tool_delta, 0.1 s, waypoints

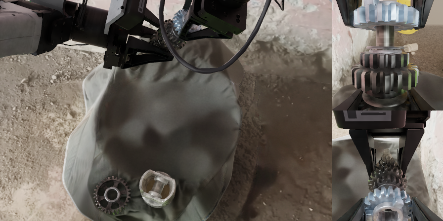R 24 528 362, -53 85 4, 12 3 99, 45. L -9 594 364, 96 24 -13, -13 -4 -99, 39. Camera 702, -2 92 39, 100 2 0

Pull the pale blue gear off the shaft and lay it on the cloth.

R501499487499501500492 L501500499500499501461
